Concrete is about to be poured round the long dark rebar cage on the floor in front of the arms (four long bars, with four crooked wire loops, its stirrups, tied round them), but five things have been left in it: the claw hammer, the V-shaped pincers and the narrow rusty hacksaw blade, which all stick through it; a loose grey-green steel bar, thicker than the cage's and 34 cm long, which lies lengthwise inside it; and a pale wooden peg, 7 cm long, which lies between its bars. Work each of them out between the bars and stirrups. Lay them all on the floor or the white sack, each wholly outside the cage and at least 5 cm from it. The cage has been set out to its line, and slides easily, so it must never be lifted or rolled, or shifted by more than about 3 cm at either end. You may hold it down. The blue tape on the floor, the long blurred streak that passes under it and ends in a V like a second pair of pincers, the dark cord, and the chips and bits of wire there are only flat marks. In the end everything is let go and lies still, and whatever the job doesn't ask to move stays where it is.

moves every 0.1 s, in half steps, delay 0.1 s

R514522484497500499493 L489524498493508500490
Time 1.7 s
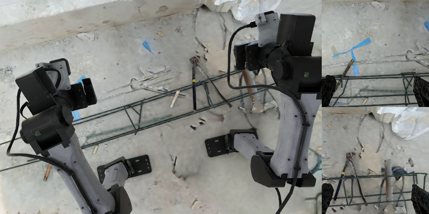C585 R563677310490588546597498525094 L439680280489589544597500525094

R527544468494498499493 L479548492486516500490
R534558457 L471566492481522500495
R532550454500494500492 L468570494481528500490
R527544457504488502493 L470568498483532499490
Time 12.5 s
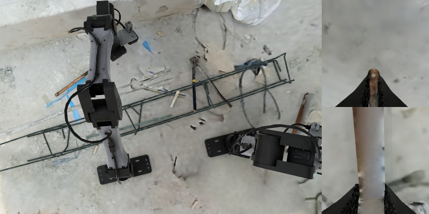C585 R626746243509596528593502462029 L457747325501600497559497419011

R512504511506512494490 L516510514504508500490
R511508510506508494490 L516514514504506500490
R511514510504508495490 L516518514504506500490
R510518508505508497490 L516524514504506500490
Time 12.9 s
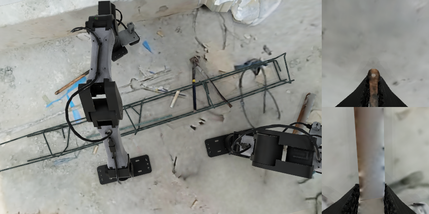C585 R627747244511596527591501459029 L458748325501600497557497418011

R510516505505506497490 L514522515504504500490
R508514505503506498490 L514516515506504501490
R508514505503504498490 L512512516506504501490
R508514505503504498490 L514508515506504501490
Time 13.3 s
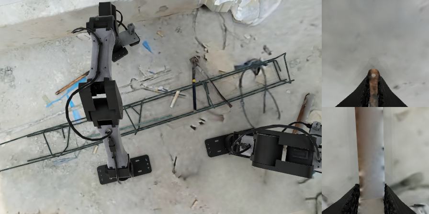C585 R627747244511595527591501458029 L458749325501600496556497418011

R508514505503504498490 L514508515506504501490
R508514505503504498490 L514508515506504501490
R508514505503504498490 L514508515504504500490
R508514505503504498490 L516508514504504500490
R508514505503504498490 L514508515504504500490
R508514505503504498490 L514506515506504501490
R508514505503504498490 L514506515506504501490
R508514505503504498490 L514506515506504501490
R508514505503504498490 L516506514504504500490
R508514505503504498490 L516506514504504500490
R508514505503504498490 L513506513504504500490
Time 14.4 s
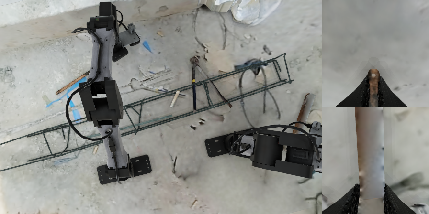C585 R627747244512595527591501458029 L458750325501600497556497417011

R508514505503504498490 L510506512
R509514504503504498490 L508506512
R508514505503504498490 L509506511
R508514505503504498490 L509506511
R508514505503504498490 L508506509
R508514505503504498490 L508506509
R508514505503504498490 L508506509
R508514505503504498490 L508506509
R508514505503504498490 L508506509
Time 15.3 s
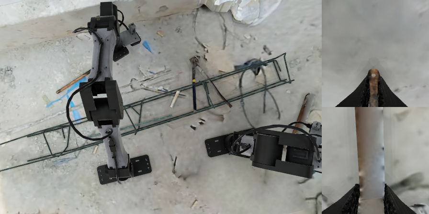C585 R627747244512595527591501458029 L458750326501600497556498417011

R509514504503504498490 L507506507
R508514505503504498490 L507506507
R508514505503504498490 L506506506
R508514505503504498522 L506506506503502501526
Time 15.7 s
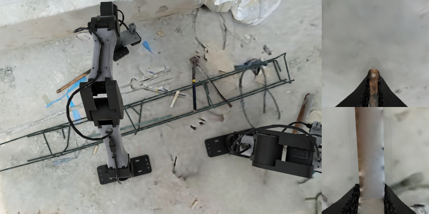C585 R627747244512595527591501458029 L459750326500600498555498417011

R509514504503504498522 L506504506503502501526
R509514504503504498519 L506504506502502499520
R503504505 L507502507
R496502505 L507502507
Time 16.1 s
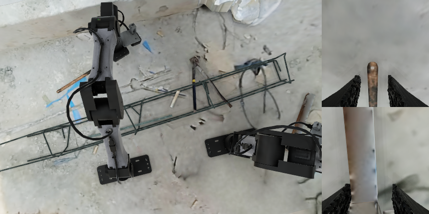C585 R629749244514595527590499456049 L459750326500600498555498417036

R493504507 L505500508
R488466510 L505470504
R484430512 L505440497
R481398519 L505410492502484503500
R481376522 L504386488502468503500
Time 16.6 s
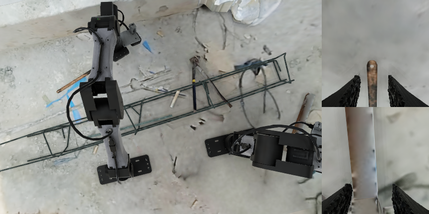C585 R630745244515595527590498456049 L459749325501600497555497417036

R461390536504498507500 L502376477503454505500
R442410546503496512500 L502372466503446505500
R428434562502490515500 L500386455502444506500
R427448568500486514500 L497400454504444507500
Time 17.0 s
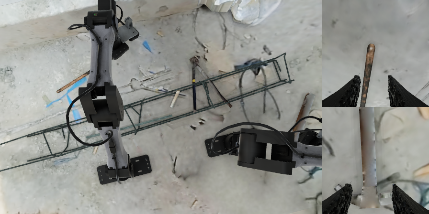C585 R629729249518594528591495459049 L459738323500600495570497428036

R440464550499490513500 L498422463503456505500
R443470548496492509500 L497438462503456505500
R444470550494494506500 L495450456502456506500
R450472548493492504500 L494454457502458506500
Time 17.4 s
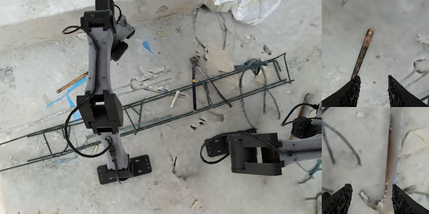C585 R621724261511595531595499468049 L458731319499600495583498445036

R449472547493494504500 L491452456504456507500
R449474547493494504500 L488450455506454506500
R456472542492496503500 L489454457506458506500
R453470542493496500500 L489456460509456506500
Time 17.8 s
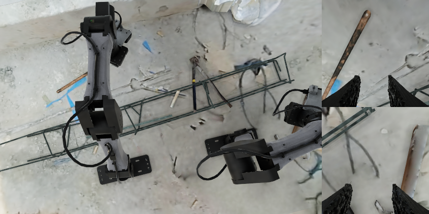C585 R613722272506595531598501478049 L458730312498600491592499460036

R451470543492496498500 L485458457507452507500
R457474532493496497500 L482462464510458508500
R453472530493498497500 L479460466510454508500
R447472529493496497500 L478462462511450510500
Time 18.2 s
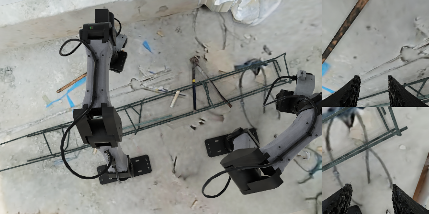C585 R605721281502596529599502486049 L458728305497599488597500477036

R456474523493496497500 L479464471513456509500
R450474518495504496500 L480464468513454509500
R444476517495510496500 L478464469513452509500
R451476512497508495500 L480468472513458509500
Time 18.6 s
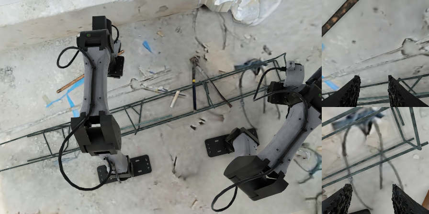C585 R596719288500596528600503492049 L457727299497599486600502496036

R447478505497512495500 L479468471513456509500
R443480503497514495500 L480468468511452510500
R446480501498512494500 L480468472511456510500
R446482497498514494500 L481468470511454510500
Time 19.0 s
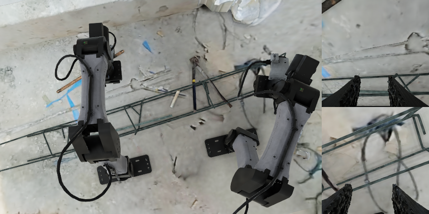C585 R584718292499596528600503495049 L455726293497599485599505515036

R443486496497516492500 L480470465511454510500
R447486496497514492500 L480470465511458510500
R447488491498516494500 L479470463511454510500
R447488491500518493500 L479470463509452511500
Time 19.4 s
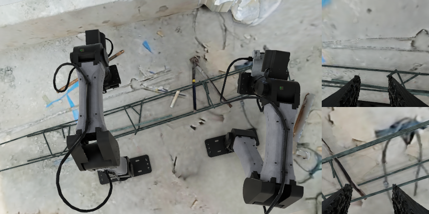C585 R572717293498596527600503496049 L454725288497599484595507530036

R454486491500516493500 L481472467508456509500
R452488488500516493500 L481472462508456509496
R450488489501516490500 L481474455506452510500
R458488489501512490500 L483474459506458510500
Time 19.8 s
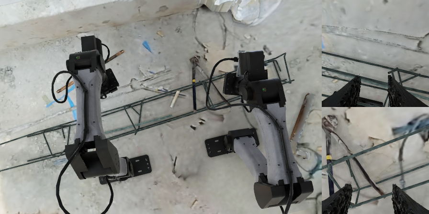C585 R559717292498597526600504495049 L453724282498599484586510549034

R455490488499506491500 L483474459506456510500
R454490487499502491500 L484474453505452508500
R459490488501498490500 L483476454503458508500
R456492483502496492500 L483474451504456510500
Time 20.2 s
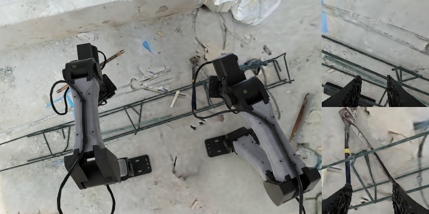C585 R547718290497597524600504499049 L451723277498599484575512565033

R453492478502494492500 L486476448503454508500
R458490482502494492500 L488478448500458507500
R455492481502494492500 L488476448500456507500
R451492479504494491500 L490478447500454507500
